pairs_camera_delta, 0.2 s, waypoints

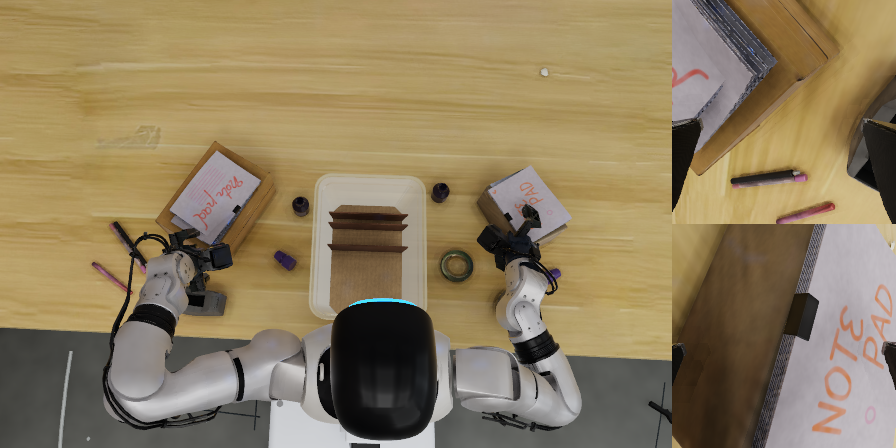R 331 4 1050, 15 -54 83, 38 -74 -55, 84. L -240 55 991, 2 -11 99, 19 98 10, 69. Camera 1091, -1 -30 -95

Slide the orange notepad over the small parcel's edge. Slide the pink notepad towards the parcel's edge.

R: position x=+0 y=+0 z=+0 | L: position x=+43 y=-25 z=+1 rotation rx=+10.0 ry=+3.3 rz=-12.8 grip=+15
